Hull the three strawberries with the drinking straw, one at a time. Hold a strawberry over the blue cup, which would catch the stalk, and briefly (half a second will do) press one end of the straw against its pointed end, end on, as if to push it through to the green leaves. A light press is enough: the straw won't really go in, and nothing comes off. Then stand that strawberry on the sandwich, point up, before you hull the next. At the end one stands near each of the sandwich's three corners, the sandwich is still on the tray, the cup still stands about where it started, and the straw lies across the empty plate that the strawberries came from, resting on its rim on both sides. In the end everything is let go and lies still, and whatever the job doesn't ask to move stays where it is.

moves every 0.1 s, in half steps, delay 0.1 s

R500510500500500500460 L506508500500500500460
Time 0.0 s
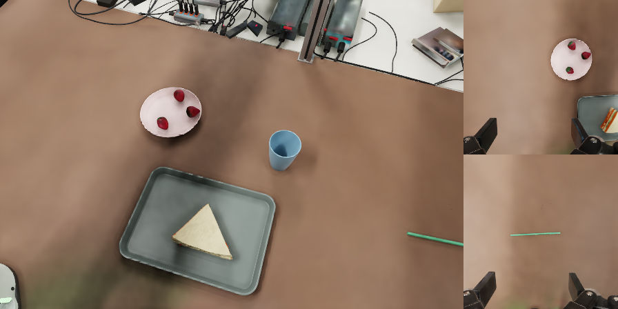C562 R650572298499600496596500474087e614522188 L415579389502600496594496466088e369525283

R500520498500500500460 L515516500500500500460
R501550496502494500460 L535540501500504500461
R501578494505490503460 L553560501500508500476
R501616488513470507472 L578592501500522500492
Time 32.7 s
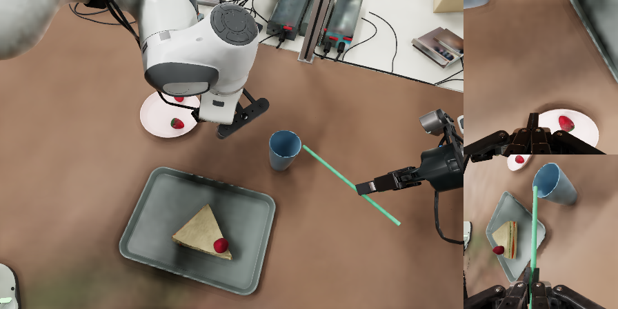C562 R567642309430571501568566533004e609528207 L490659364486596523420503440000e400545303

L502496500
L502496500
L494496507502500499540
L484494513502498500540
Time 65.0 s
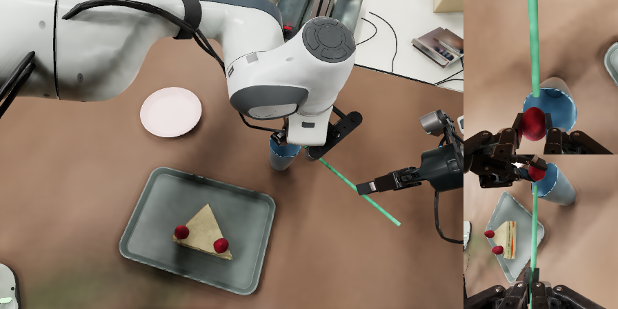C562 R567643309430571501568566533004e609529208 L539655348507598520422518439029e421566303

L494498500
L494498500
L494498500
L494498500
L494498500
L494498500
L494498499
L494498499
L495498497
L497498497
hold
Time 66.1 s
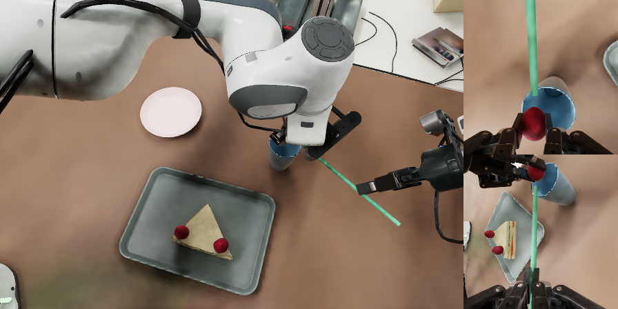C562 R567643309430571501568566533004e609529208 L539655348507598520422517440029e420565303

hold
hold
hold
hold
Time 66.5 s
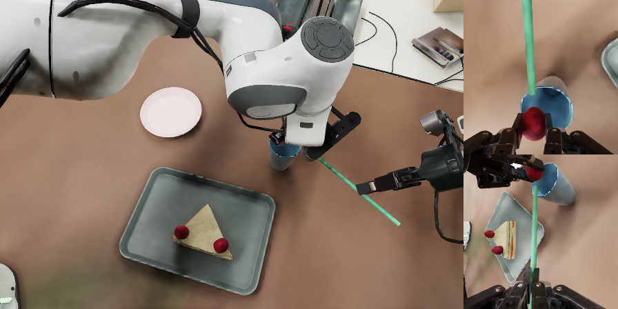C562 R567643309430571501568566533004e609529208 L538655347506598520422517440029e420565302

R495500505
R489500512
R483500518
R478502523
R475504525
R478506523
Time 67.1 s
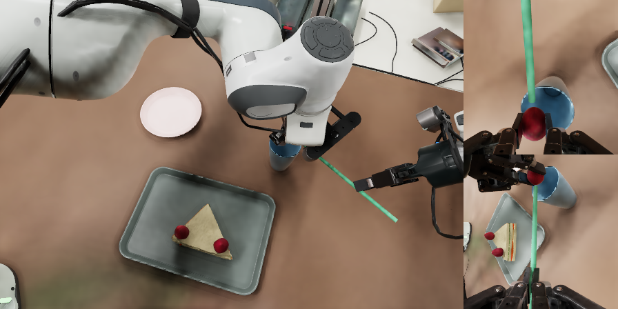C562 R566643312430571501567566534004e609529210 L538654347507598520422518440029e420565303

R481506520
R485506517
R489504512
R492502508
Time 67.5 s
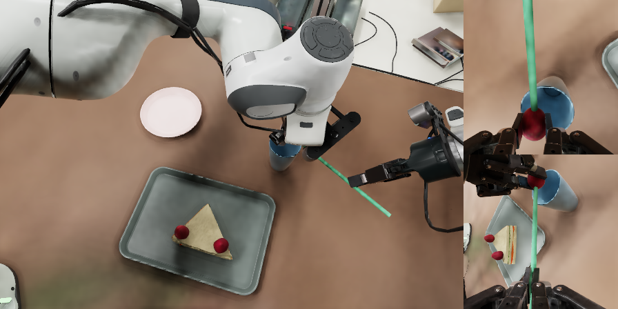C562 R564644314430571501567566534004e609530212 L538655348507598520422518440029e420565303

R492500506
R493500504 L504500499
R495500505 L504500499
R495500505 L504500499
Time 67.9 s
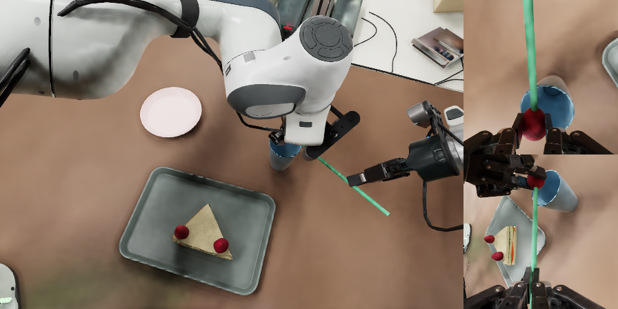C562 R564644314430571501567566533004e608531212 L538655348506598520422517440029e420565303

R495500503 L505500497
R497500503 L505500497
L505500495
L505500495
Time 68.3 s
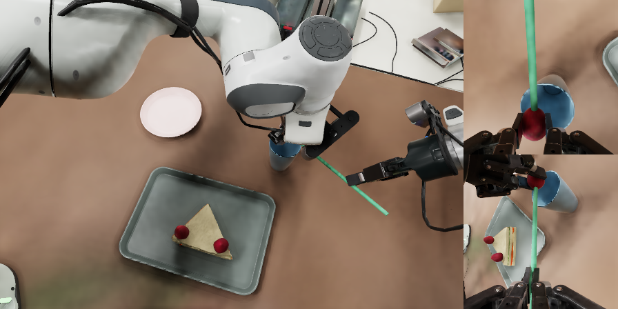C562 R563644314430571501568566533004e608531212 L538655348506598520422517439029e420565303

L505500495
L505500495
L505500495
L505500495
L505500495
R509496488 L505500495
R521492474 L505500495
R525490465 L505500495
R531486458 L505500495
R527484459 L493496502
R524484463 L481492510
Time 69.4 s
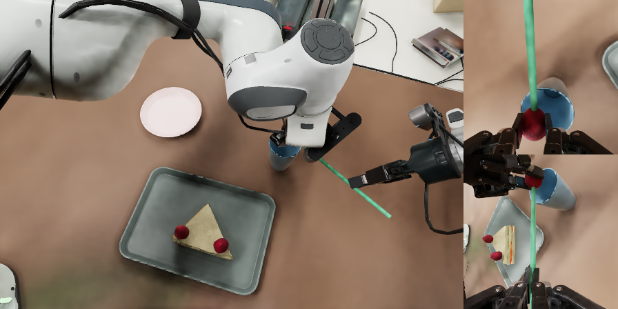C562 R565644313430572501568566532004e609530212 L539655347507598520422518440029e420565303

R518484468 L448488503490504498490
R516486469 L417486495481506495490
R516486471 L380486470456514485490
R515486473 L350486450439522479490
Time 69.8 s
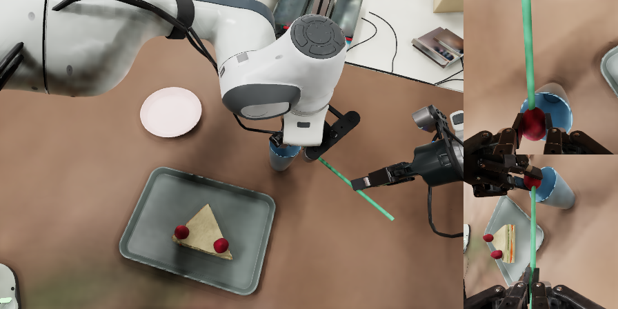C562 R566644312430572501568566532004e609529210 L538654343514599510422517439029e413561306

R515486473 L336494440427528471490
R515488473 L330504437421532468490
R512490476 L342516429416532464490
R507492481 L363522420413532462490
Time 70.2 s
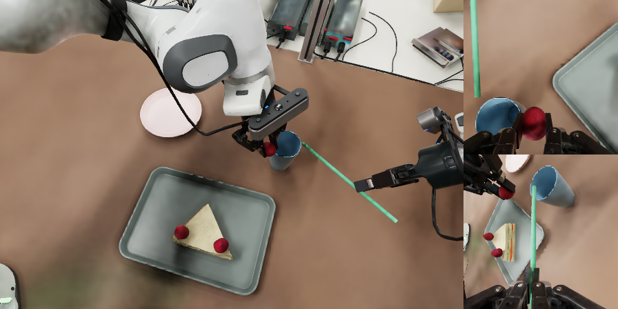C562 R567643310430572502568565533004e609529209 L521652334527592472417508445029e395554316

R501496490 L382526411409532459490
L399526402406534454490
R498502501 L409528396407530452490
R499504504 L413530396409526452490
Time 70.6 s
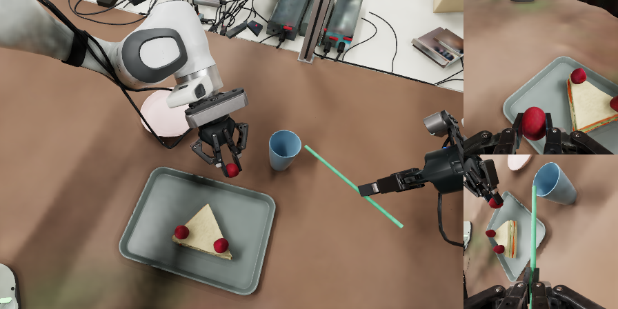C562 R568642308430571502568566533004e609528206 L501657322533565432410500457029e377562330

R499504506 L425532407429518462490
R500504506 L436532420450512469490
R500504506 L454532445470506480490
R500504506 L464534464485506488490
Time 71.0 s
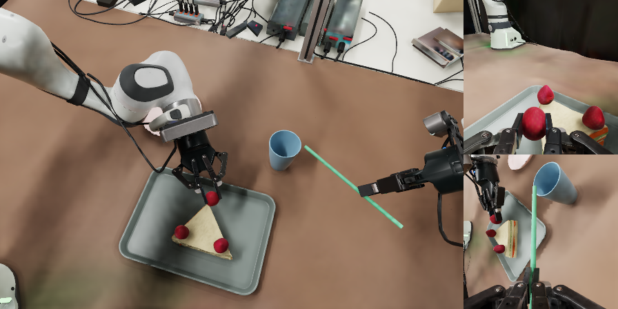C562 R567642308430571502568566533004e609528206 L491665309534533412407502465029e368582341

R500504506 L471528482496504493490
R499504506 L475524492500504494490
R499504506 L478514497501504494490
R499504506 L480508497501504494490
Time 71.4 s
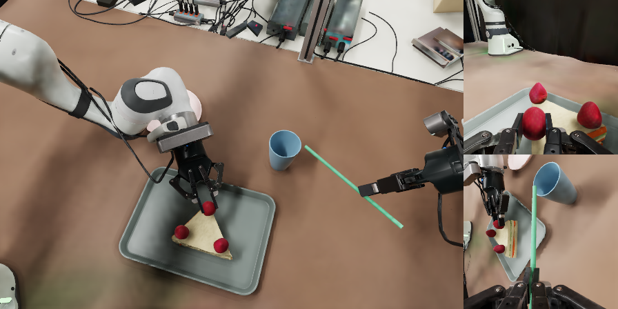C562 R568642308430571502568566533004e609528206 L490670306534528410406502465029e366588342

R499504506 L482506498501504494490
R499504504 L482504498
L482504498
L482504498
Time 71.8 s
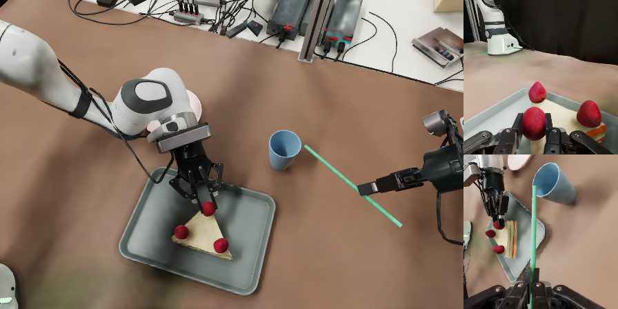C562 R567642309430571502568566533004e609528207 L489670306534528410406503465029e366588342

L482504498
L484502498
L486498497
L490496498
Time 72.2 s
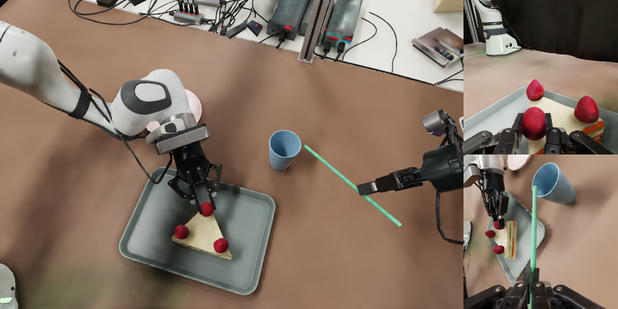C562 R567642309430571501568566533004e609528207 L488671306534527410406505466029e366588342

L492496500
L496498501
hold
hold
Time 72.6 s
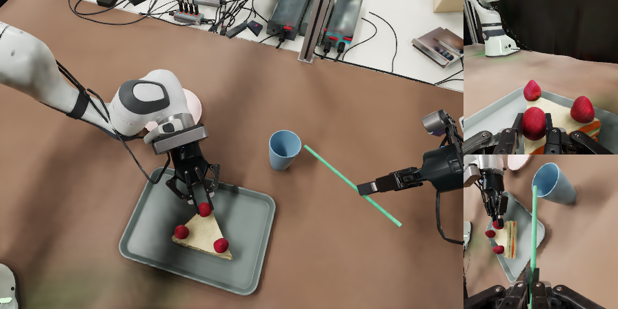C562 R567642309430571501568566533004e609528207 L487671306534527410406505466029e365588342

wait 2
L500504498
L500510498
L500514498
L502516499
L502516500
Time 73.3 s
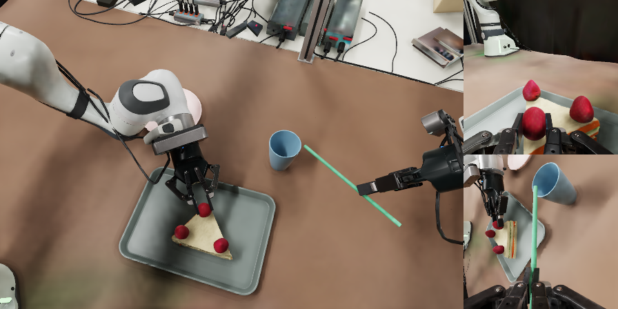C562 R567642309430571501567566533004e609528207 L487671305533527410406505467029e365588342

L504516501
L504516501
L504514501
L504514501500498502519
L504514501500498502519
L506512500500498502519
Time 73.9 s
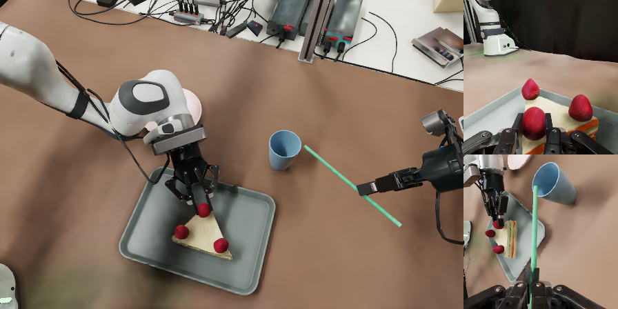C562 R567642309430571501568566533004e609528207 L486672305533527410406504467033e365589342

L508510500500498500515
L508506500
L508504500
L506502501
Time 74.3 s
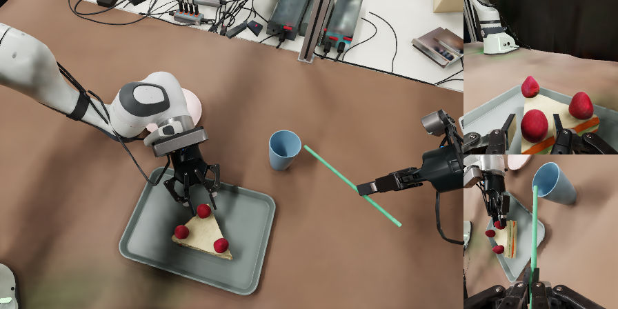C562 R567642309430571501568566533004e609528207 L487673305533527410406504466048e365589342

L503500503
L501498504
L501498504
L501498504
hold
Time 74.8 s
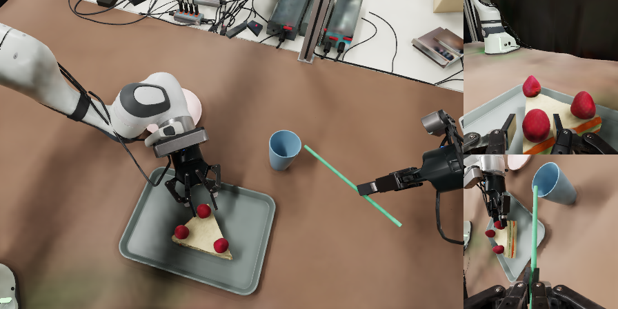C562 R567642309430571501568566533004e609528207 L487673305534528410406504466048e366589342

L498490510
L494484515
L491462535
L488442548
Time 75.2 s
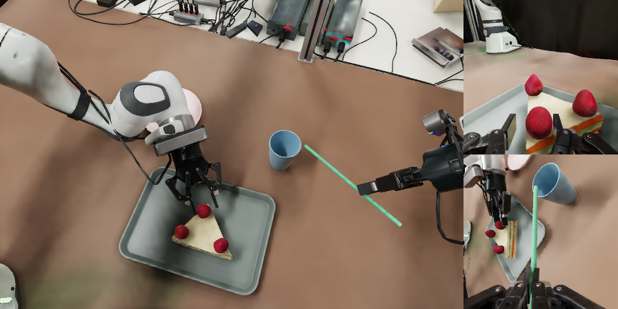C562 R567642309430571501568566533004e609528207 L488673307535528410406505465048e365589342

L519416563507498506500
L549400568514494512500
L592392562528488521500
L621390551538486530500
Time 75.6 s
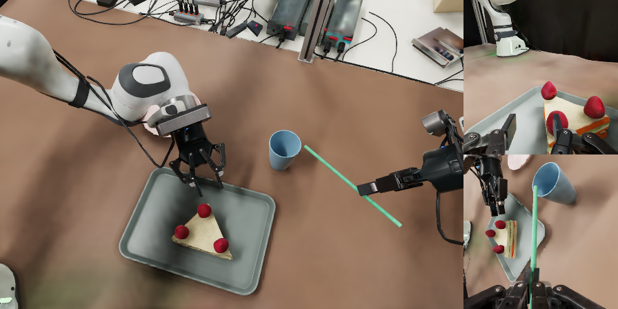C562 R567642308430571501568566533004e609528207 L494661318539531413408506461048e368585341

L646398541549482535500
L660406534556478539500
L666416529558476539500
L665426531559476537500
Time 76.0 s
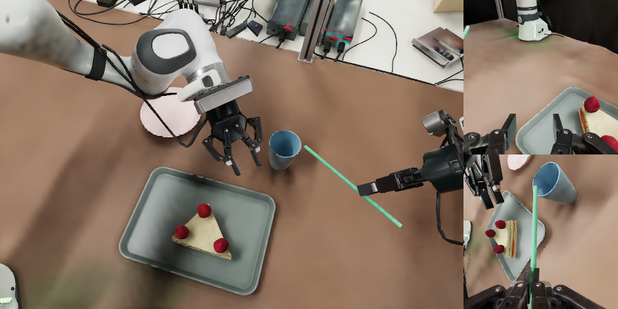C562 R567642308430571501568566533004e609528207 L515649323541551424411502453048e381575335

L661442532549478533500
L661452532543478527500
L644478520529484518500
L626500507515490512500
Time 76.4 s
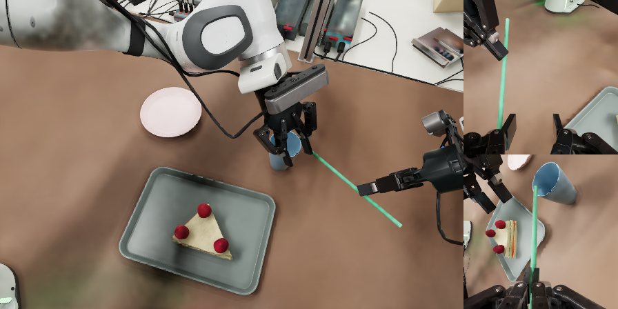C562 R567642308430571501568566533004e609528207 L544639324538576447417502444048e405569321

L590532494504494507500
L565556489497496503500
L539556493495496503500
L523542498495496503500
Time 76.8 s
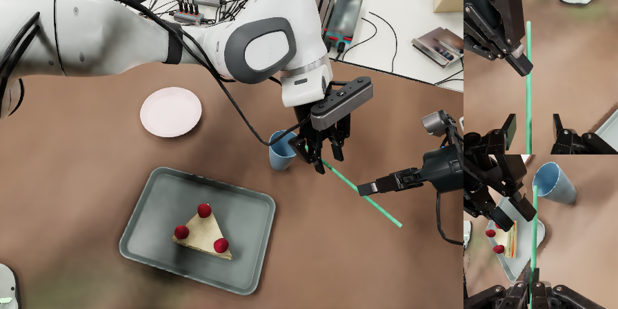C562 R567642308430571501568566533004e609528207 L554644321536578450417502444048e417576315

L515516506
L511496507
L506484508
L505484505
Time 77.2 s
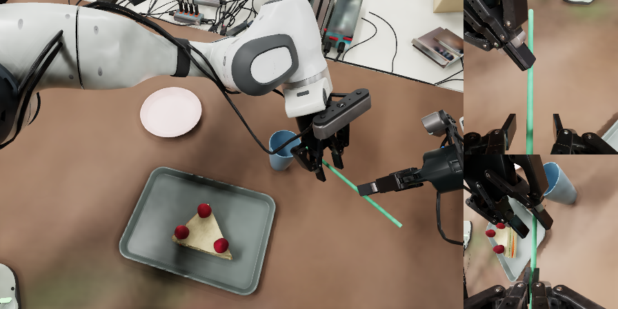C562 R567642308430571501568566533004e609528207 L556649320537577448418501443048e419581314

L503486505
L503488503
L501490502
L498492500
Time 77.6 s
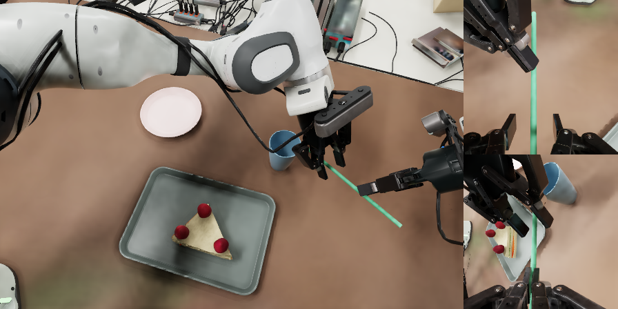C562 R567642308430571501568566533004e609528207 L557648321537578449418501442048e420581314

L498496501
L496498501
L496500501
hold
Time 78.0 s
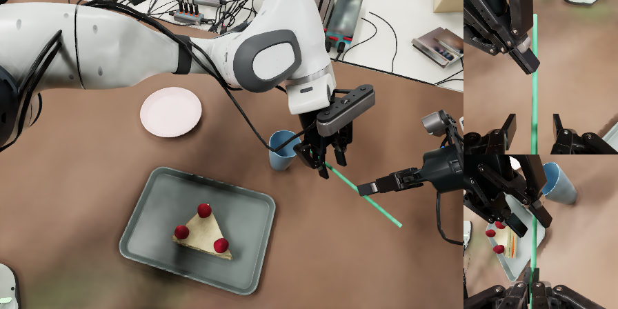C562 R567642308430571501568566533004e609528207 L557647321537578449418501442048e420581314

hold
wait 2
L498498500502500500460
L498498500502500500460
L498500500502500500460
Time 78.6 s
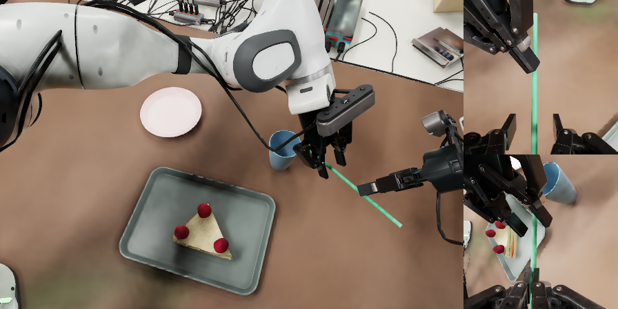C562 R567642308430571501568566533004e609528207 L557647321537578449418501442040e420581314

L498500500500500500468
L498500500500500500484
L498502500500500500492
L498500500500500500494
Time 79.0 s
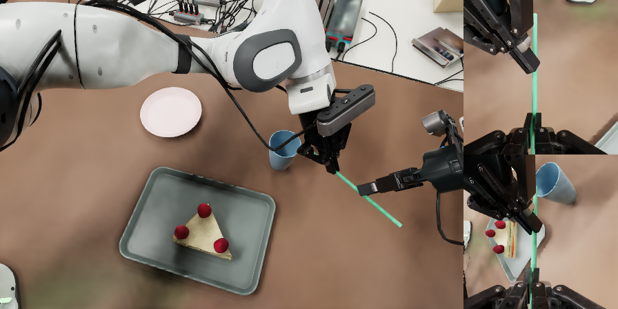C562 R567642308430571501568566533004e609528207 L557647321537578450418501442006e420581313

L498500500500500500495
L498500500500500500495
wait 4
R500500500500500500528
R502500500500500500528
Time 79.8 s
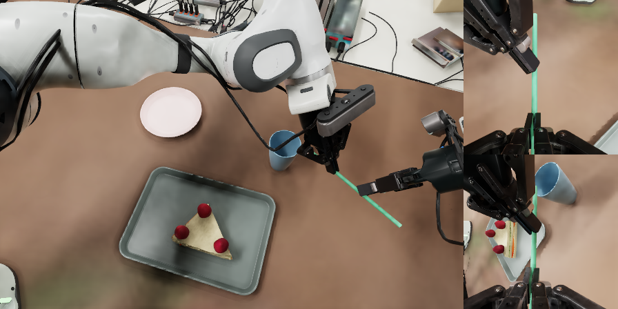C562 R567642308430571501568566533004e609528207 L557647321536578450418501442005e420580314

R502500500500500500528
R500500500502500500516
R500500500
hold
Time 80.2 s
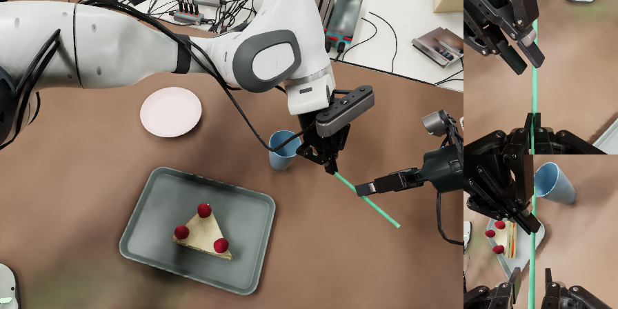C562 R568642308430571502568566533032e609528207 L556647321536578450418500442005e420580314

hold
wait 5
R504488501
R512478501
R531450500 L494498507
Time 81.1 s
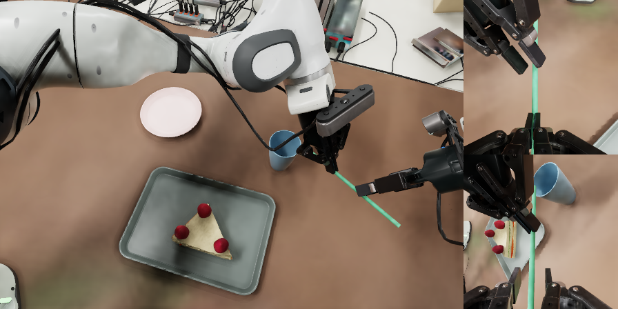C562 R568642308430572502568565533032e609528206 L557647321536578450419501442004e419580314

R550426496 L488496515
R564412493 L465494541
R568406492 L443492562
R553424495494500500500 L407498584
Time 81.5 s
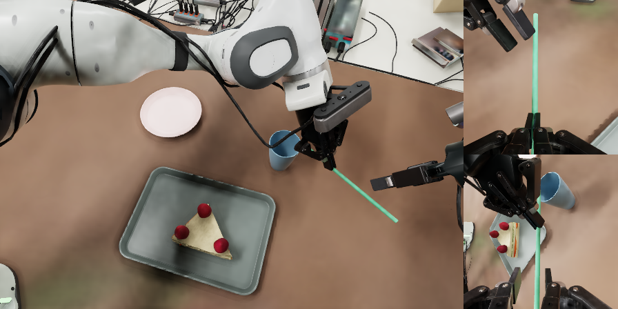C562 R575631308430571504567565535032e611526201 L554647326537579451419501441004e416579316

R538446497492500500500 L377502597500502502496
R521474499492500498500 L351510599501504502496
R510492501492500498500 L340514596501504504496
R506500500492498498500 L336518586503504505496
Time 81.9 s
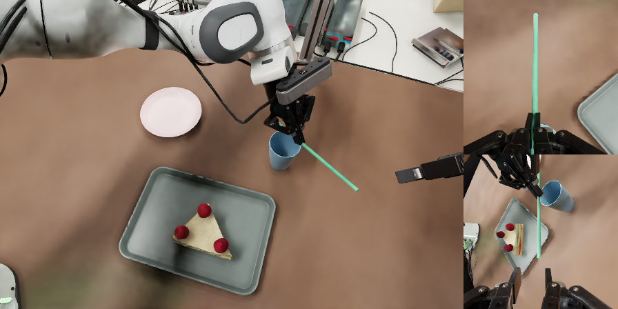C562 R579624308430571505568565535032e612524197 L535650345536581453419501441004e405573323

R506500500492498498500 L339522581503502505496
R506500500492498498500 L342524578505502503496
R506500501492500500500 L346526579505502503496
R505498503494500500500 L348528581505502503496
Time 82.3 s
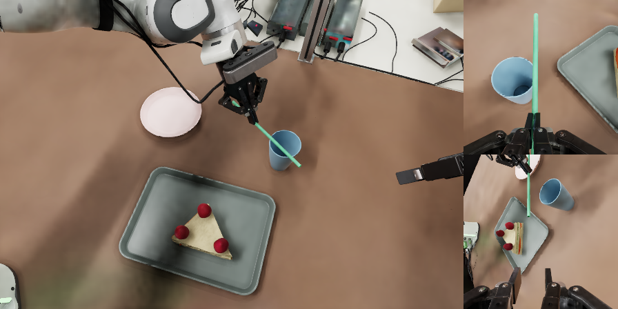C562 R579625307430571504568565535032e612524197 L513654358533583455419500441004e391567328

R507500506 L349532584507502504496
R504504507 L348536587507502504496
R502506507 L350538588509502504496
R500508506 L352542588509502504496
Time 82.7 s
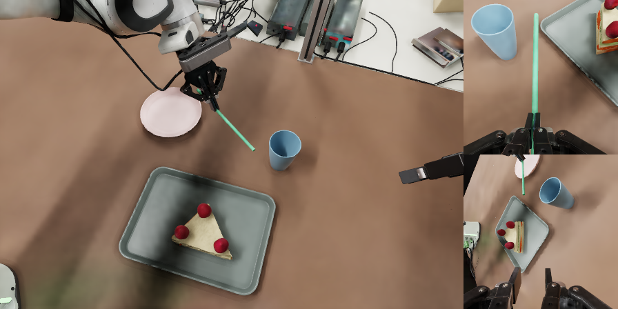C562 R580624307430571503568566533032e612525197 L489661373531585458419500441004e379563330

R499508504 L354546589509502504496
R497504503 L363550585509504504496
L375554580507504504496
L399552565506504501496
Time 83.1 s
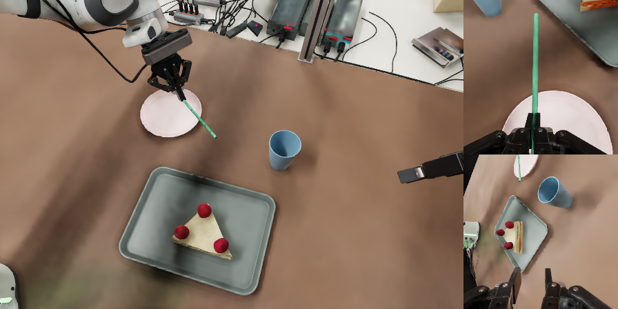C562 R580625308430571502568566533032e612525199 L462670389529588461420500440004e369562332

R498496500 L422554555
L453554538
L476558529
L499554520
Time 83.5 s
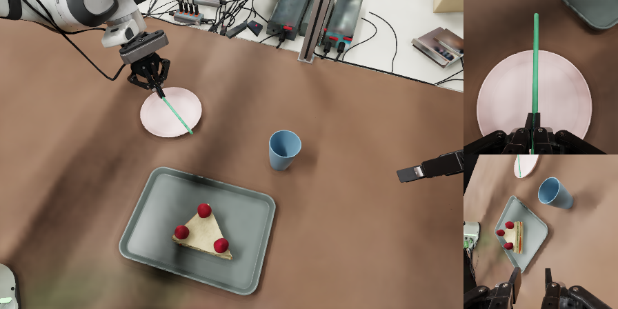C562 R580625308430571502568566533032e612525199 L450676394528588462420500440004e365564333

L510552517
L516540517
L516532518
L515522520
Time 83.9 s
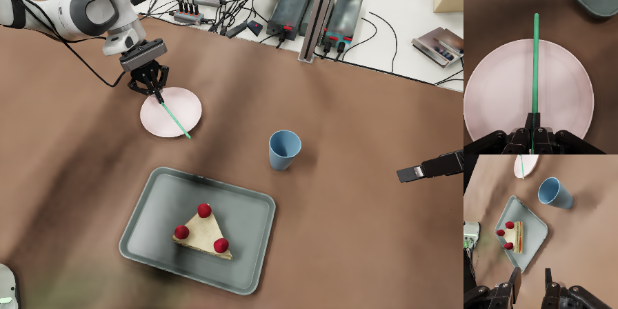C562 R580625308430571502568566533032e612525199 L449683394528588462420500440004e365567335

L515514520
L515510522
L515510520
L514510520
L514510520
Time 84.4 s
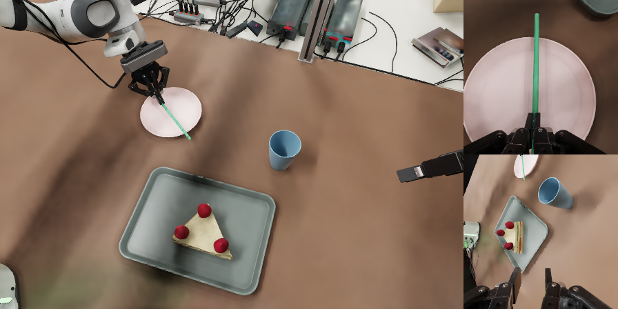C562 R580625308430571502568566533032e612525199 L449683394528588462419500441004e365568335

L514510518
L511508515
L504504509
L499498504
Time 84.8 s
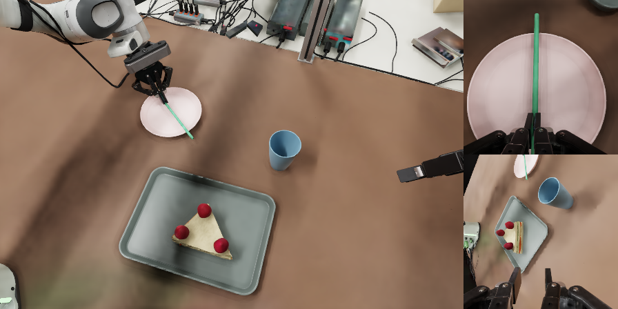C562 R580625308430571502568566533032e612525199 L451684397529588463419502442005e366570336

L496498499
L495498497
L495500497
L497500495
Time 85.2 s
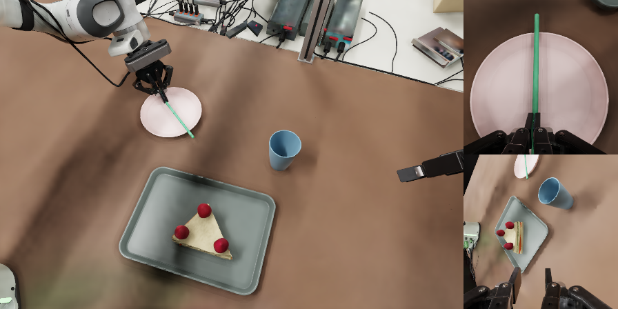C562 R580625308430571502568566533032e612525199 L451685397528588462419501442005e366571337

L497500495
L497498497
L497498497
L497498497
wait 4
L499498498500500502521
L499498498500500502521
L499498498500500502521
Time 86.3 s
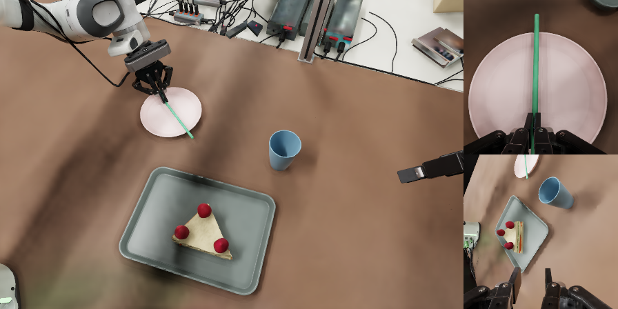C562 R580624308430571502568566533032e612525199 L450685397528588462418501442015e366571337

L500498500500500500511
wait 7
L501488502
L501478502
L501450502
